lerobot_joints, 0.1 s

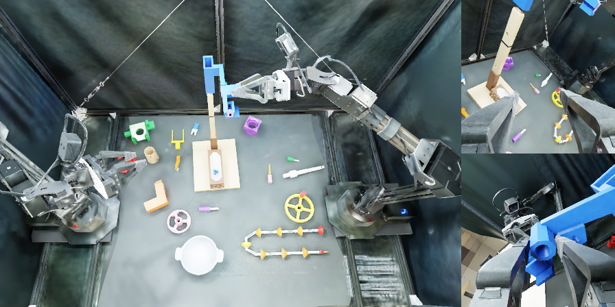R joints -41 -14 3 81 44 -31, 160 -33 508, -6 100 1, 71 5 -70, 27. L joints -41 -42 30 71 82 -103, 36 202 408, 57 -77 -27, -62 -63 46, 45. Camera -251 -6 1043, 43 -2 -90, -2 -100 2
{"right_j1.pos": -41.0, "right_j2.pos": -13.7, "right_j3.pos": 3.5, "right_j4.pos": 80.8, "right_j5.pos": 44.1, "right_j6.pos": -31.2, "right_grip.pos": 44, "left_j1.pos": -41.2, "left_j2.pos": -42.4, "left_j3.pos": 29.8, "left_j4.pos": 71.2, "left_j5.pos": 82.2, "left_j6.pos": -103.0, "left_grip.pos": 75}

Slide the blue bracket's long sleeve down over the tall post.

{"right_j1.pos": -40.9, "right_j2.pos": -13.4, "right_j3.pos": 3.7, "right_j4.pos": 80.7, "right_j5.pos": 44.0, "right_j6.pos": -31.4, "right_grip.pos": 25, "left_j1.pos": -41.2, "left_j2.pos": -42.4, "left_j3.pos": 29.8, "left_j4.pos": 71.2, "left_j5.pos": 82.2, "left_j6.pos": -103.0, "left_grip.pos": 75}
